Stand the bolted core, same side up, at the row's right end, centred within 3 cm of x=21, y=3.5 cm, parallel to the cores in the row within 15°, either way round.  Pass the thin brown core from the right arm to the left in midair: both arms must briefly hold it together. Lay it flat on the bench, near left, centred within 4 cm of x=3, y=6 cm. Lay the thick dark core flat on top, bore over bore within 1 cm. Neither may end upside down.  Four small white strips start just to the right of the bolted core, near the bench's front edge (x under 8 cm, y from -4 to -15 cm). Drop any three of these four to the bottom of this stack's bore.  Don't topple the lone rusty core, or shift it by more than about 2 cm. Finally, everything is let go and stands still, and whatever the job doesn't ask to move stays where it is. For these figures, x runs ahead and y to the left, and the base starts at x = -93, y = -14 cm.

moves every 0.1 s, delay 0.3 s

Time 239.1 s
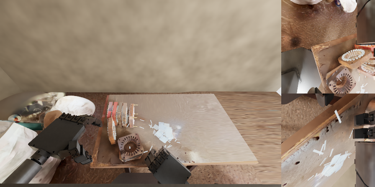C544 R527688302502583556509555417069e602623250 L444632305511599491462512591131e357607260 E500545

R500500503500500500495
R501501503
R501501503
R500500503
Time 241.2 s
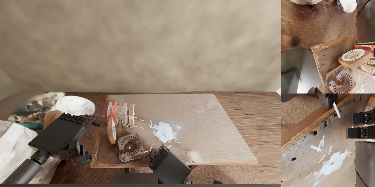C544 R527687304503583556509555417048e604622253 L444632305511599491462512591131e357607260 E500545

R500496500
R500496500
R501497500500500500490
R501498500500500500490
R501499499500500500488
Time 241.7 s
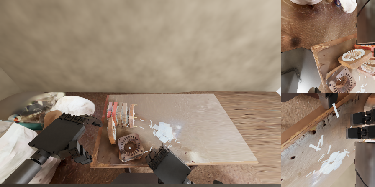C544 R527686304503583556509555417048e605622254 L444632305511599491462512591131e357607260 E500545

R501498499500500500491
R501497501500500500491
R501497502500500500494
R500497503
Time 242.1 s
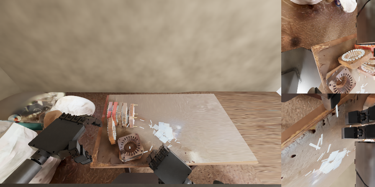C544 R528685304503583556509555417032e607621254 L444632305511599491462512591131e357607260 E500545

R500496503
R500496504
R500497504
R500498502
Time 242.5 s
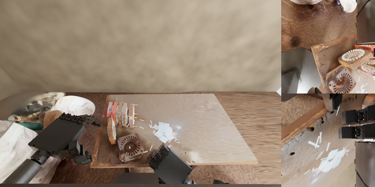C544 R528684305503583556509555417026e608621256 L444632305511599491462512591131e357607260 E500545

hold
hold
hold
R500501501500500500493
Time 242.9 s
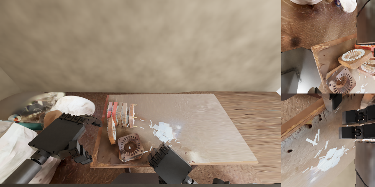C544 R528683306503583556509555417026e609620257 L444632305511599491462512591131e357607260 E500545

R501502501500500500493
R500502501501500500490
R500502501500500500493
hold
hold
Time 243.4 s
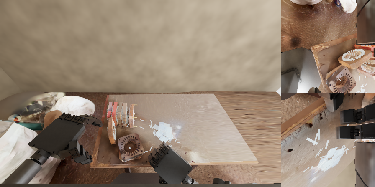C544 R528683307503583556510556417017e609620257 L444632305511599491462512591131e357607260 E500545

hold
hold
hold
hold
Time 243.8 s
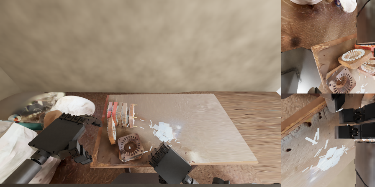C544 R528683307503583556509556418013e609620257 L444632305511599491462512591131e357607260 E500545

R500498500
R500496501
R500496501
R500495502
R500497501
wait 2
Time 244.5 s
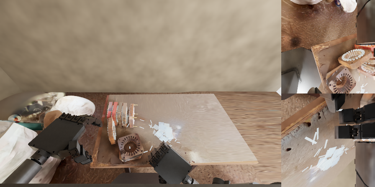C544 R528682307503583556509555417013e610620257 L444632305511599491462512591131e357607260 E500545

hold
R500496500499501500500
R500491501498501500500
R500485502493502499500
R501481504489504498500
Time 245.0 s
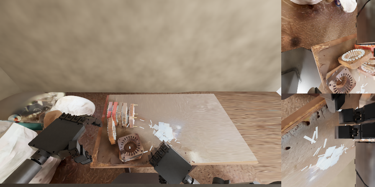C544 R528682307503583555509555417013e611619258 L444632305511599491462512591131e357607260 E500545

R501476505488505498500
R501475505488505498500
R500476506488504499500
R500479506488504499500
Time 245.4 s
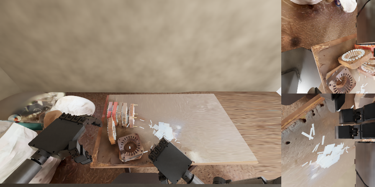C544 R528675308507589545507545411013e619616262 L444632305511599491462512591131e357607260 E500545

R500488503493503500500
R500496501
hold
hold
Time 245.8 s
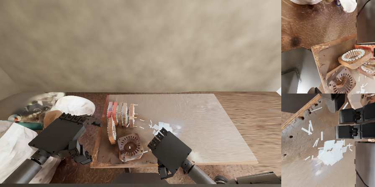C544 R528666310512595530502530405013e626613264 L444632305511599491462512591131e357607260 E500545

R500500500500500500505
R500500500500500500505
hold
hold
hold
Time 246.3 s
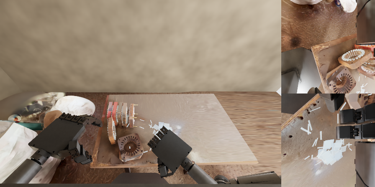C544 R528665310511595529501529404018e627612264 L444632305511599491462512591131e357607260 E500545

hold
R500500500500500500492
R500500500500500500492
hold
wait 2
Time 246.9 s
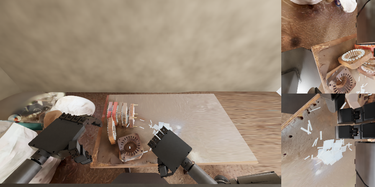C544 R528665310511595529501529404011e627612264 L444632305511599491462512591131e357607260 E500545

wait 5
R500500500500500500506
R500500500500500500506
hold
hold
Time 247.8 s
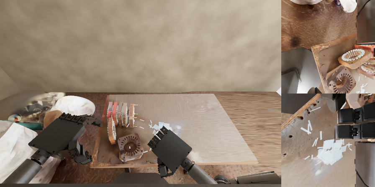C544 R528665310511595529501529404012e627612264 L444632305511599491462512591131e357607260 E500545

hold
hold
R500500500500500500492
R500501500500500500492
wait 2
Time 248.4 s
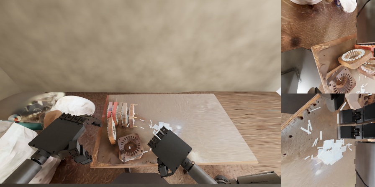C544 R528665310511595529501529404013e627612264 L444632305511599491462512591131e357607260 E500545

hold
hold
hold
hold
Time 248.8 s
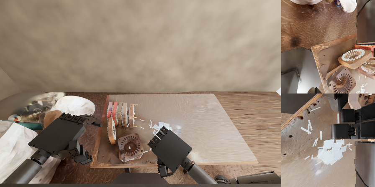C544 R528666310511595529501529404008e627612264 L444632305511599491462512591131e357607260 E500545

hold
hold
R500500500500500500507
R500500500500500500507
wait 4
R500500500500500500493
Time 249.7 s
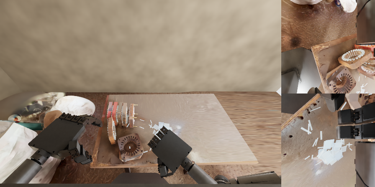C544 R528666310511595529501529404016e627612264 L444632305511599491462512591131e357607260 E500545

R500500500500500500493
hold
hold
hold
hold
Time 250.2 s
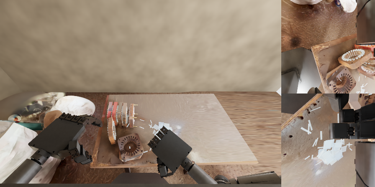C544 R528666310511595529501529404007e627612264 L444632305511599491462512591131e357607260 E500545

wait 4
R501501499500500500523
R502502498500500500523
R503502498500500500508
R503502499
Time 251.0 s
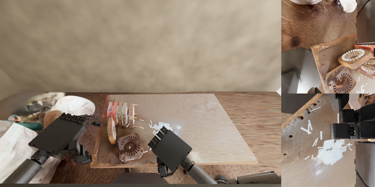C544 R528666310511595529501529404015e627612264 L444632305511599491462512591131e357607260 E500545

R502502499
R502502499500500499520
R501502498500500500520
R501502498500500500507
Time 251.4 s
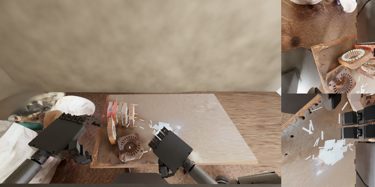C544 R529666310511595529501529404032e627612263 L444632305511599491462512591131e357607260 E500545

R502502499
R502502499
R502502499
R501501499
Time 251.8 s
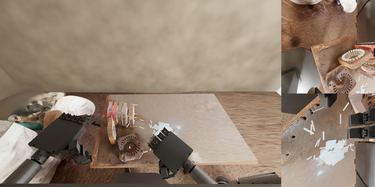C544 R529667309512595529501529404052e628612263 L444632305511599491462512591131e357607260 E500545

R502501499
R502502498
R502502499
hold
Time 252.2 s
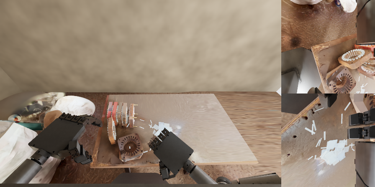C544 R530668309512595529502529404052e628612263 L444632305511599491462512591131e357607260 E500545

hold
hold
hold
hold
